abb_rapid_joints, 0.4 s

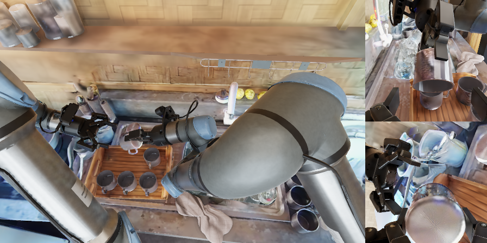R joints -40 -138 -107 32 122 50, 456 264 174, 4 89 -46, 32 -45 -84, 68. L joints -45 -122 -104 -111 51 164, 460 338 186, -5 -95 -31, -100 5 0, 88. Camera 70 1 870, 57 10 -82, 11 -99 -5
T_ROB_R: MoveAbsJ [-39.7,-138.2,-106.9,32.5,122.3,50.4], vmax, fine, tool0;
T_ROB_R: g_MoveTo 67.6;
T_ROB_L: MoveAbsJ [-44.7,-122.0,-103.6,-110.9,50.8,163.7], vmax, fine, tool0;
T_ROB_L: g_MoveTo 87.5;

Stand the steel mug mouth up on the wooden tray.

T_ROB_R: MoveAbsJ [-39.7,-138.2,-106.9,32.9,122.0,50.8], vmax, fine, tool0;
T_ROB_R: g_MoveTo 35.9;
T_ROB_L: MoveAbsJ [-46.1,-121.8,-105.3,-109.1,49.6,163.0], vmax, fine, tool0;
T_ROB_L: g_MoveTo 87.2;
